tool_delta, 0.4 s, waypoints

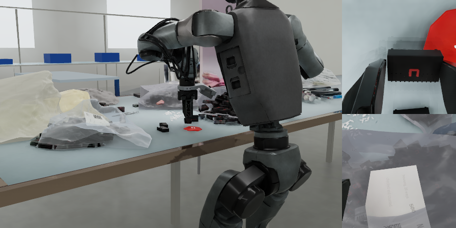R 278 58 1323, -71 60 38, 49 2 87, 82. L 54 215 1122, 3 100 0, 3 0 -100, 38. Camera 242, 0 18 98, 100 0 0

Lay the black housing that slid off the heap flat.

R500500500500500500501 L513516498500510489490
